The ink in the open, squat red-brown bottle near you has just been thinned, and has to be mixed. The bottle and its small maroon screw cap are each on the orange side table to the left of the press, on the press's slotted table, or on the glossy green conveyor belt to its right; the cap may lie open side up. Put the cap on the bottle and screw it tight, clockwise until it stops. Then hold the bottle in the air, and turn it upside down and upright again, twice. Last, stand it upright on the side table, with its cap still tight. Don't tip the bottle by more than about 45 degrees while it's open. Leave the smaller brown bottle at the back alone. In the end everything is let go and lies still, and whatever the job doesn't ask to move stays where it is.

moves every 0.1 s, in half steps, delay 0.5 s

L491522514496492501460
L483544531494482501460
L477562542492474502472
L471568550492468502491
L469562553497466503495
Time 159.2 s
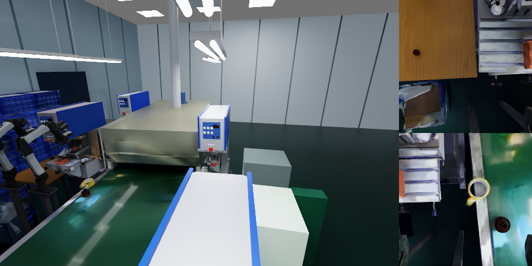C518 R202665669510589544597501476098 L099664693508588546598501481098

L467560551499464502500
L465562550501462504500
L462564548499462504500
L461566544499460506500
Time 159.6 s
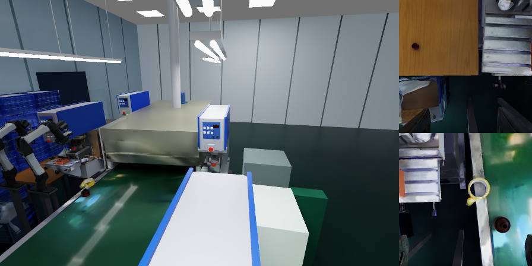C518 R202665669510589544597501476098 L097674697504591541599500489052

L459566545501460506500
L460566540501458506500
L458566539501458506500
L458566539502456508500
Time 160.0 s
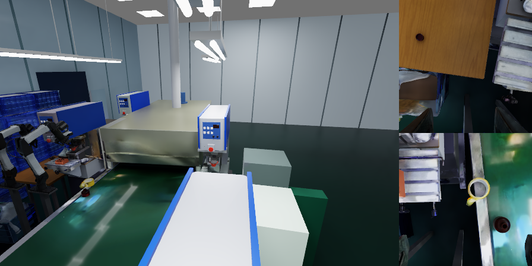C518 R202665669510589544597501476098 L093685703497593537600502504051

L457570535502456508500
L456570533504454507500
L456570531504452509500
L454570531504452509500
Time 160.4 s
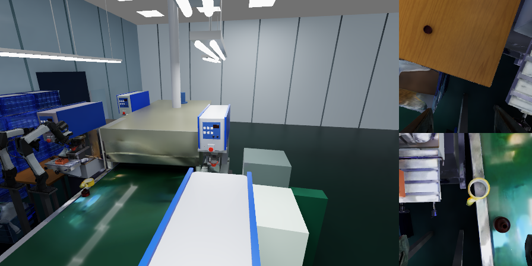C518 R202665669510589544597501476098 L089697708489594533598504522051

L455570533505450511500
L452570532507450511500
L452570532507448511500
L452568532509448512500
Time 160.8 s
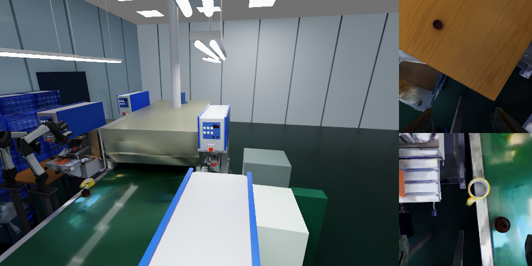C518 R202665669510589544597501476098 L084709712480594528591507540051

L453568534509448512500
L454564540511448512500
L453558544511448514500
L454552550516448515500
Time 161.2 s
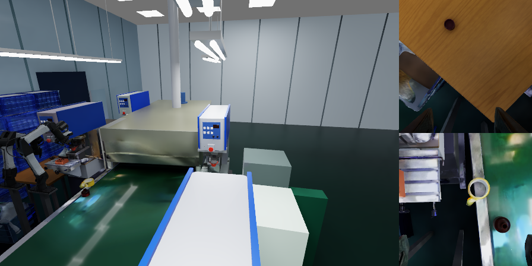C518 R202665669510589544597501476098 L079721716471593523580510559051

L454550550516450515500
L455554544516452515500
L454558540514454515500
L454562531514454515500
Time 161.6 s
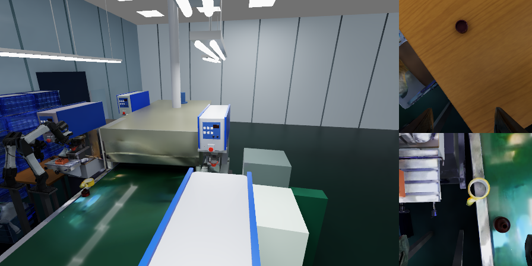C518 R202665669510589544597501476098 L075735720464592516565513575051

L453564528514456515500
L454566523514458515500
L451566520512462516500
L462542513509472512500
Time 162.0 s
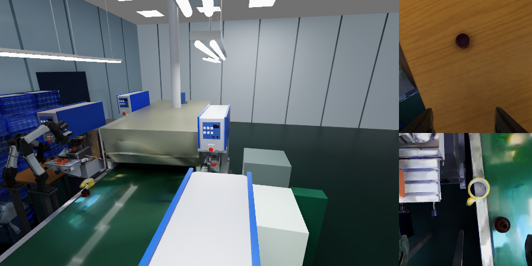C518 R202665669510589544597501476098 L071745728456589513547510588051

L463538509507476513500
L465532506507478511500
L463538507507480511500
L469530499502484510500
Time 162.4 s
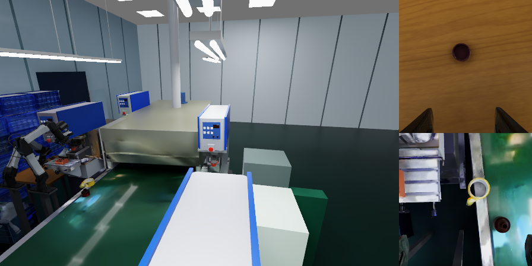C518 R202665669510589544597501476098 L066757732451587509529506595051

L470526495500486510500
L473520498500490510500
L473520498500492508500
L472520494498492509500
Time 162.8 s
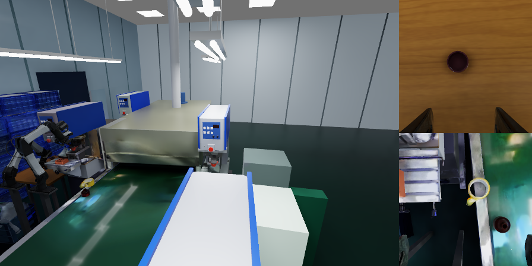C518 R202665669510589544597501476098 L063764734448585509520502598051

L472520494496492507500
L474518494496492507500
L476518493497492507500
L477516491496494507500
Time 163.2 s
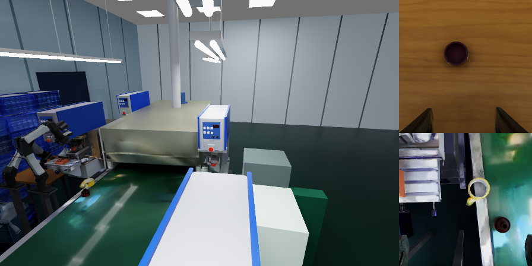C518 R202665669510589544597501476098 L061768734447584508516501599051

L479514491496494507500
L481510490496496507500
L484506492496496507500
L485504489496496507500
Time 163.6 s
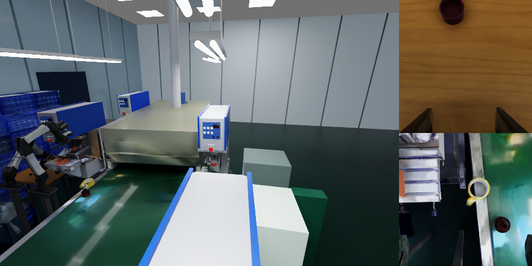C518 R202665669510589544597501476098 L059770735446584507514500599051

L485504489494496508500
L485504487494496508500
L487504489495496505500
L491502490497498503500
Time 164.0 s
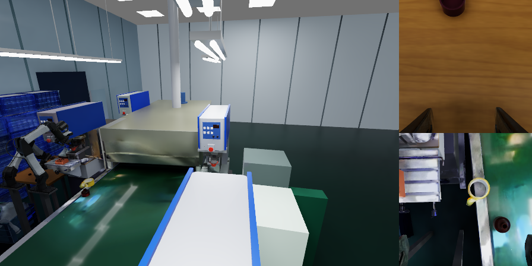C518 R202665669510589544597501476098 L058771735446584508513500599051

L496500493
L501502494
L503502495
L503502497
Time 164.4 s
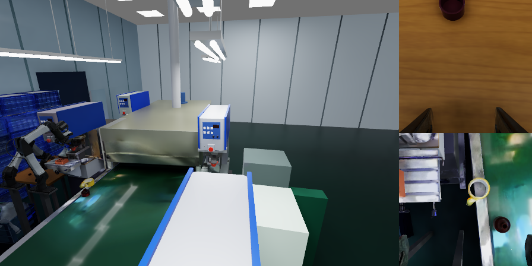C518 R202665669510589544597501476098 L057772735444583507512500599051

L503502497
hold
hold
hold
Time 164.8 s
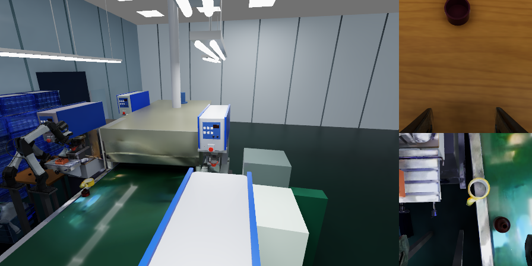C518 R202665669510589544597501476098 L056771734443582506512501599051

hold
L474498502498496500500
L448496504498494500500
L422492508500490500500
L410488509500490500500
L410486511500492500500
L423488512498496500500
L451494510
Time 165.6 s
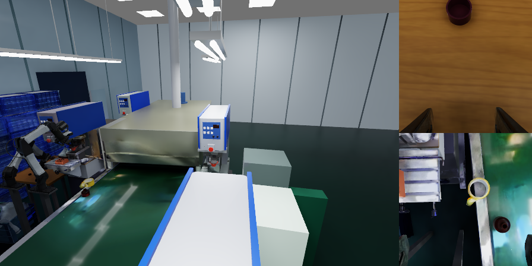C518 R202665669510589544597501476098 L054772734443582504510502599051

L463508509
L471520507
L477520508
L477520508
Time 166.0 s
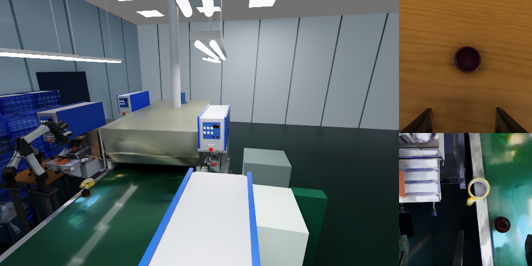C518 R202665669510589544597501476098 L039770735442582501502500600051

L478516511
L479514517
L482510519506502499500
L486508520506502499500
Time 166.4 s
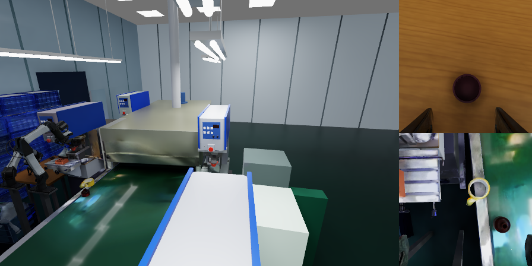C518 R202665669510589544597501476098 L034772734442582498502503600051

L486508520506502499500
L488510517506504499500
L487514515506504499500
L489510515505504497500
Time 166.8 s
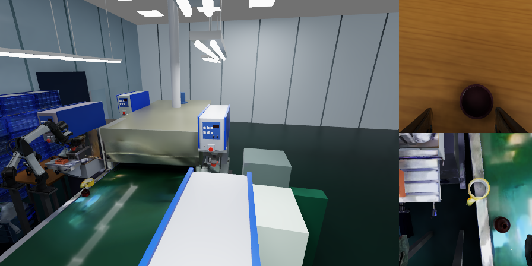C518 R202665669510589544597501476098 L032776733443582497501505600051

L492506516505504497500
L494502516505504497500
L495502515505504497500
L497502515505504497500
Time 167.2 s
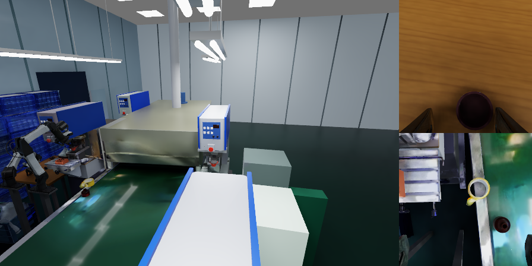C518 R202665669510589544597501476098 L031777734442582497501505600051

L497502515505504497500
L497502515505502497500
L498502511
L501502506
